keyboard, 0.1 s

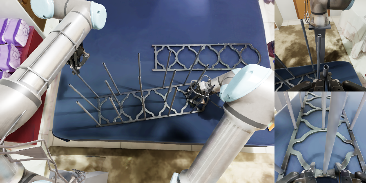R 239 1082 355, -66 74 -9, -14 0 99, 43. L -300 736 366, -9 74 -66, -99 2 16, 8. Camera 1104, -5 94 34, 100 5 0

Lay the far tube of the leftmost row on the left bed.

R> x1 L> r5 x8
